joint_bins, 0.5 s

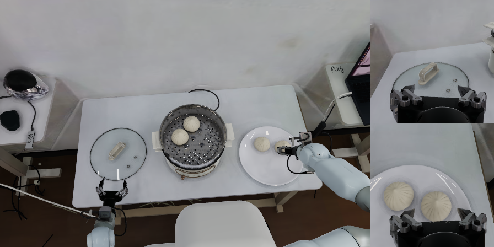R joints 19 17 -86 85 103 -23 12, 527 -479 79, 50 0 -87, 1 -100 0, 89. L joints 94 -78 -46 -112 -6 13 14, 433 328 113, 92 -4 -40, -9 -99 -12, 90. Camera 0 18 1390, 47 -2 -88, -8 -100 -2

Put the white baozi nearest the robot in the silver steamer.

113 150 125 100 134 143 119 254 128 128 128 128 128 128 128 255
